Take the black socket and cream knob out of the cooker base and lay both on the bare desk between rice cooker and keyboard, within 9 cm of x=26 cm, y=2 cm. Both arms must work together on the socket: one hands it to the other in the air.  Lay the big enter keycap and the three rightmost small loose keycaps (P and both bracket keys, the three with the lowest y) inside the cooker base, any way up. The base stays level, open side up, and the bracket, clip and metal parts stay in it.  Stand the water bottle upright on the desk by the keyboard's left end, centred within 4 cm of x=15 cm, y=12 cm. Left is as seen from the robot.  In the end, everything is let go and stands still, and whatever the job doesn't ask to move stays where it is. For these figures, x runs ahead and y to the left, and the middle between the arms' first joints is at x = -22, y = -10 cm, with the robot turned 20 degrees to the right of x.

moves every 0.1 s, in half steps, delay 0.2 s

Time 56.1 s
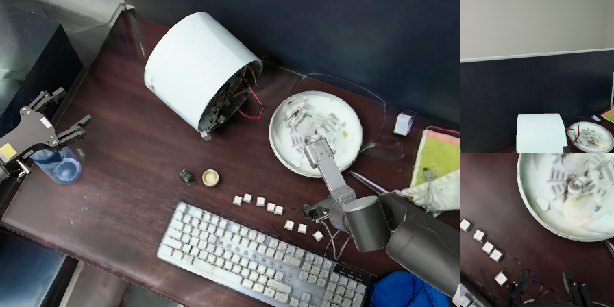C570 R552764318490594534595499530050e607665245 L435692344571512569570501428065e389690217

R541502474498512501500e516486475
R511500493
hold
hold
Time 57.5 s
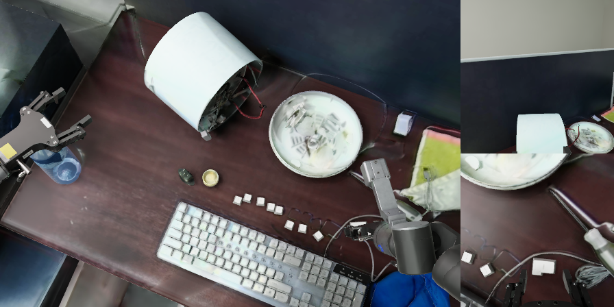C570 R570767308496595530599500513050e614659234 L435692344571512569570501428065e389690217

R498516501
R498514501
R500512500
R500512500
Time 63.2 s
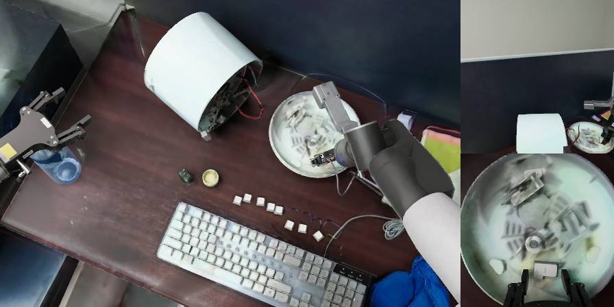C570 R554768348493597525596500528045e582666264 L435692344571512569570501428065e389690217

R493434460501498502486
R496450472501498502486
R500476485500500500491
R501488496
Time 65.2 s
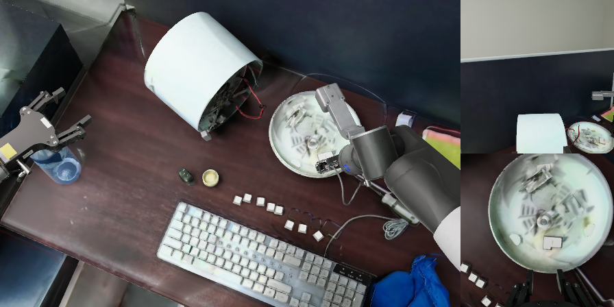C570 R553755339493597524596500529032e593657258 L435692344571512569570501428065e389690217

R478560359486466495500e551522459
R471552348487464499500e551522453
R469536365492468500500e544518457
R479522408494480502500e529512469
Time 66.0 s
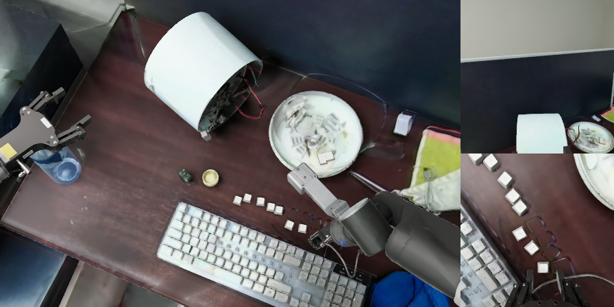C570 R548766305491599514582499557032e605661247 L435692344571512569570501428065e389690217

R497502497
R497502497
R497502497
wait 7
R500508500
R501516502
R501526502
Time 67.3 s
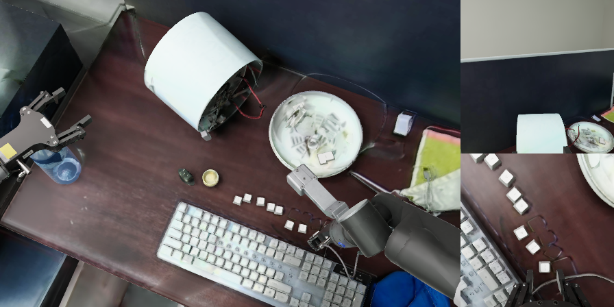C570 R547767304491599514582500557032e605662247 L435692344571512569570501428065e389690217

R500532500
R501526498
R501516498
R502508499500500500488
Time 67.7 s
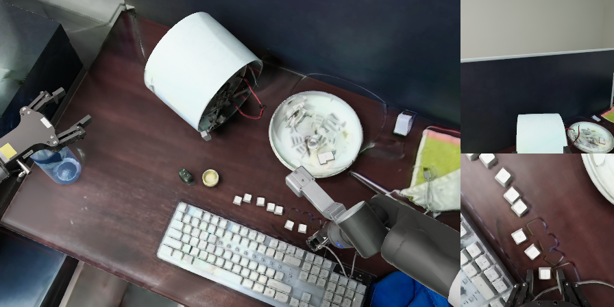C570 R547771305490599514582500557032e604664248 L435692344571512569570501428065e389690217

R500506500500500500488e495492505
R502504501500500500472e495490505
R502500501500500500478
R505500503500500500485
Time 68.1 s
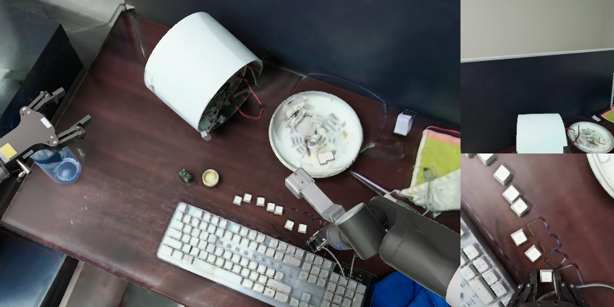C570 R547773304490599514582500557019e603664249 L435692344571512569570501428065e389690217

R502500501500500500485
R505500503501500498485
R504490505
R502480506
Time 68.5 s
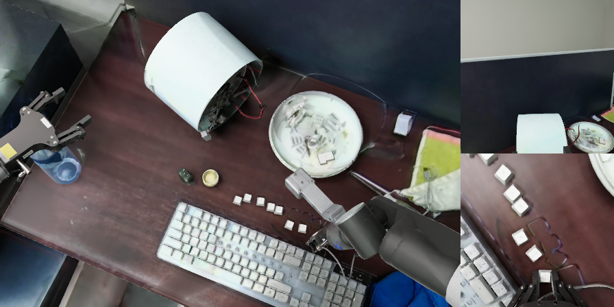C570 R547773304490599514582501557016e603664249 L435692344571512569570501428065e389690217

R502458514
R503444518
R503450520
R504464514
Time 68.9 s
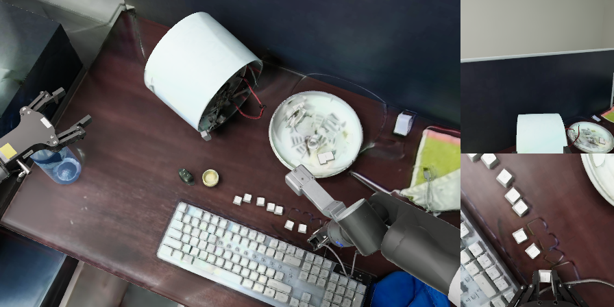C570 R547768305491599513582500557016e603661249 L435692344571512569570501428065e389690217

R502480508e497476503
R503492503e497482503
R505498503
hold
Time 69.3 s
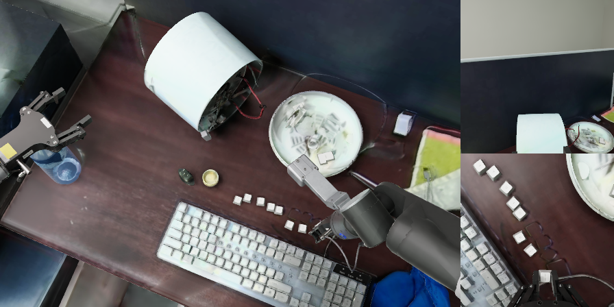C570 R547762307490599514582500557016e603657249 L435692344571512569570501428065e389690217

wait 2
R500496515500506500490
R499494527502510501490
R500488552504518501490
R498486567505526503490
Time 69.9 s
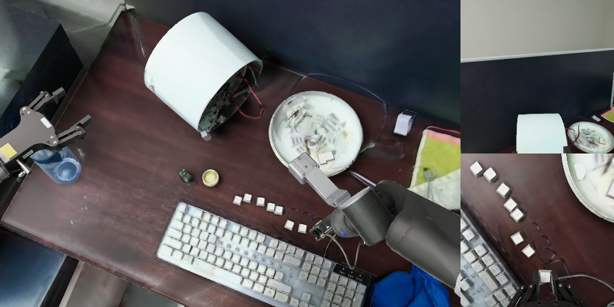C570 R547761309491599514584500555016e602656250 L435692344571512569570501428065e389690217

R497488557504520501490
R496492555504520501490e473498524
R495494564505526503490e466500528
R500492562506522500490
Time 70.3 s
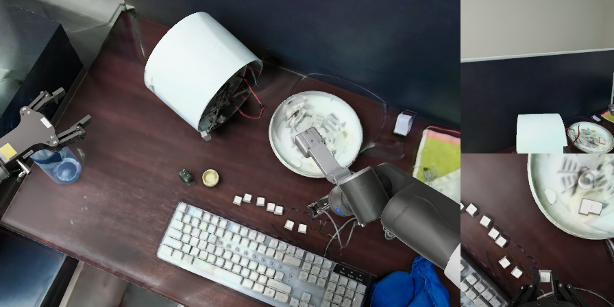C570 R547759320492598518591500541016e598657253 L435692344571512569570501428065e389690217

R500500562504522501490
R496508569504526501490
R496510561504522501490
R494522554502516501490
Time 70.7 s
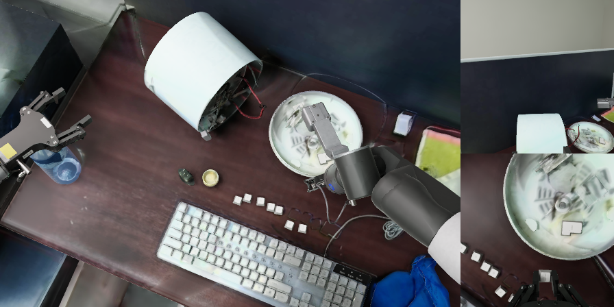C570 R547758333495597523597499525016e592658258 L435692344571512569570501428065e389690217

R495536557502518501490
R493546543502512501490e461556517
R493548527e471554508
R494538508
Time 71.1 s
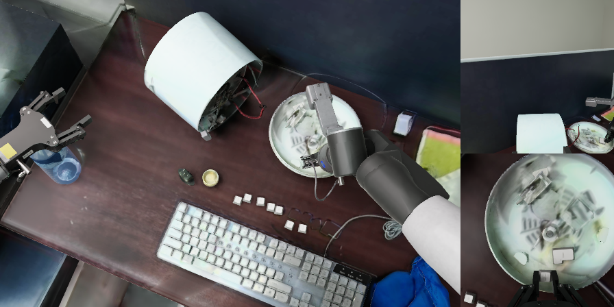C570 R547763345498597526599499513016e584664263 L435692344571512569570501428065e389690217

R496524501
R498510499498500501514
R500504500498500501511
R499502498500500500509
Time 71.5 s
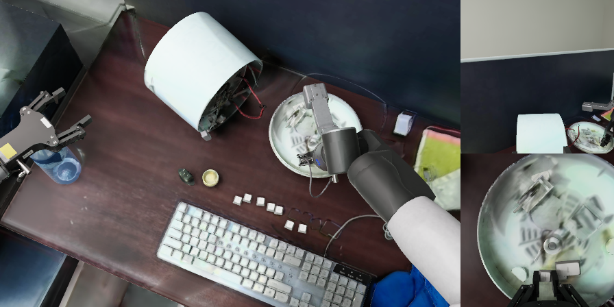C570 R546769347497597526599500512016e580671264 L435692344571512569570501428065e389690217

hold
hold
hold
R503486495
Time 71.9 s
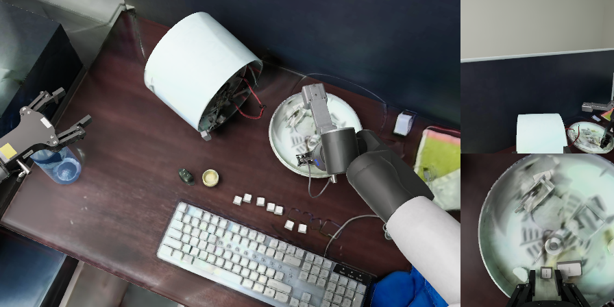C570 R546769347497597526599500512026e580671264 L435692344571512569570501428065e389690217

R499472490
R495442474501500502506
R493424458501500502506
R494432464e549478474
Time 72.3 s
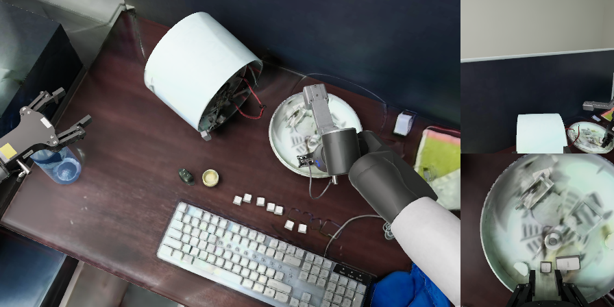C570 R546766344497597525599500511027e583669263 L435692344571512569570501428065e389690217

R495450472e535494478
R493478483
R496494495
hold
